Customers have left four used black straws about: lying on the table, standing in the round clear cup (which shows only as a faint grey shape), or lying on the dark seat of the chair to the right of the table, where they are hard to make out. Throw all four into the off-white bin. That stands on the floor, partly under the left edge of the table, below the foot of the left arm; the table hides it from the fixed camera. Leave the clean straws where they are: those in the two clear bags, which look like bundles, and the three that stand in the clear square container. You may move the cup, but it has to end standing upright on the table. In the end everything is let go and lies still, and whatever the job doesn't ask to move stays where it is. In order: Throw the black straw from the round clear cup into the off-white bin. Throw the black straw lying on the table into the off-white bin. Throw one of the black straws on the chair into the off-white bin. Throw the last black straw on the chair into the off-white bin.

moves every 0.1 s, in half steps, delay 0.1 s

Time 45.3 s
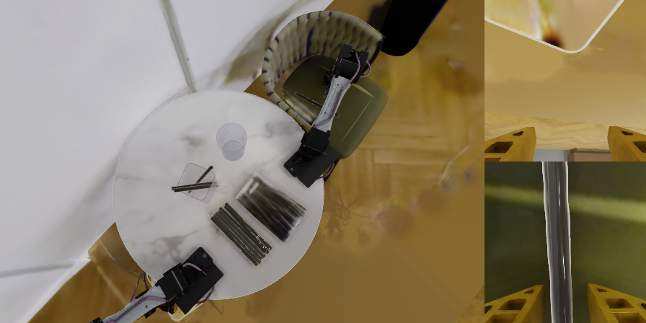C575 R615840443517592536591500459026 L434858186545587480543499590052

R499516504
R499516502
R499514502
R499508502500498500487
R500504503501498498487
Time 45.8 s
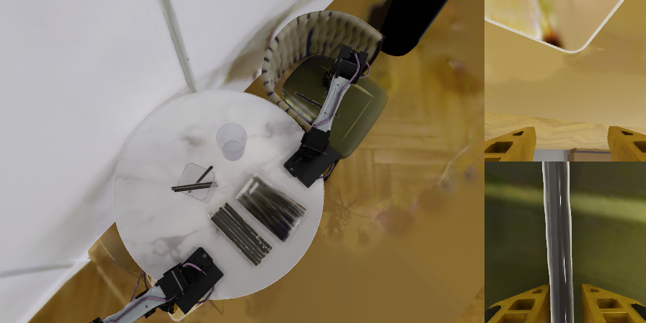C575 R615842444517591537591500459017 L434858186544587480543499590052

R498504499500498500495
R498504496
R496504495
R496504495
R496484495
R496468495
R496464495
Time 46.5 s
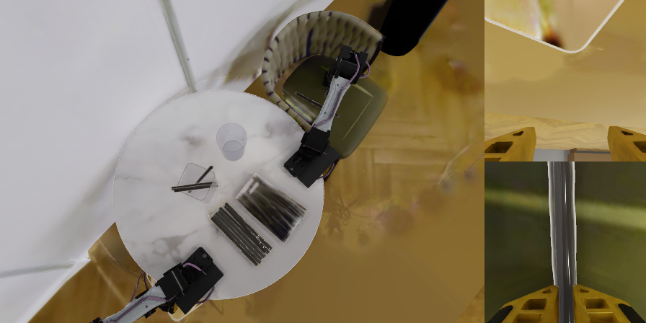C575 R615842445517591539592500460009 L434858186544587480543499590052

R498454496
R502444504
R504438511
R508434516
R510436520
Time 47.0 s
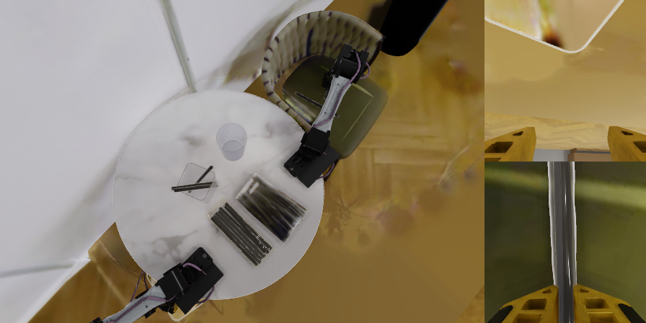C575 R613840441515592535592500460009 L434858186544587480543499590052

R510438520
R510440517
R508440516
R508444516
R509448519
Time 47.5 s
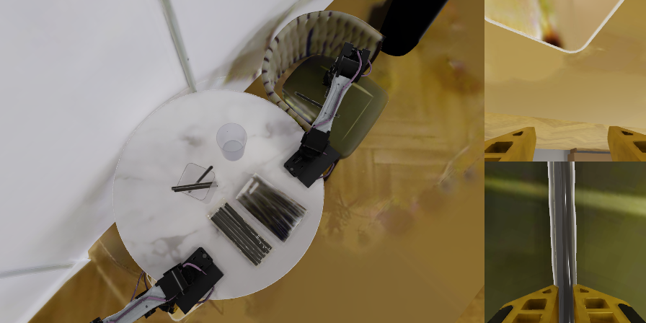C575 R613837442515592535592500460009 L434858186545587480543499590052

R509454519505502496500
R510456517
R510456517
R510456517
R509460519505502496500
